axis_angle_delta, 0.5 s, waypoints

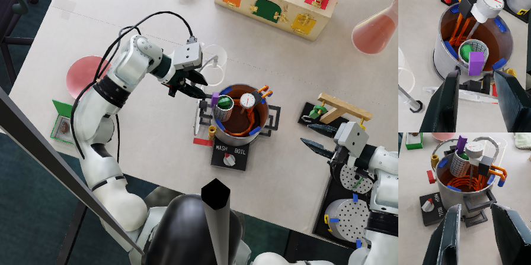R 306 -137 211, 13 90 -42, 99 -14 0, 26. L 323 112 180, 7 -80 -59, -89 -32 32, 31. Camera 87 24 936, 18 7 -98, 38 -92 0

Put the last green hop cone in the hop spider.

right rotation: 0.71 -0.49 0.50 0.1; gripper: 2.6
left position: 0.0 -1.7 -1.5; rotation: 0.74 0.03 -0.67 0.7; gripper: 3.2
